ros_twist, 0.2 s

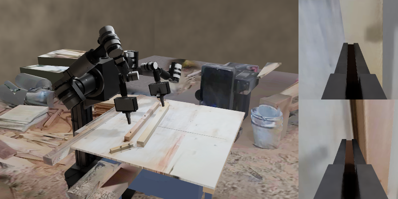R 269 -192 62, 17 -1 -99, 98 -9 17, 0. L 393 134 79, 24 -2 -97, -97 9 -24, 0. Camera 943 -1678 809, -32 88 -34, 94 34 0

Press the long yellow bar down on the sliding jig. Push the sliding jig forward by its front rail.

right_twist: {linear: {x: 0.024, y: 0.002, z: -0.080}, angular: {x: -0.03, y: 0.00, z: 0.01}}
right_gripper: {position: 0.000}
left_twist: {linear: {x: 0.000, y: 0.001, z: -0.060}, angular: {x: 0.00, y: 0.00, z: 0.00}}
left_gripper: {position: 0.000}
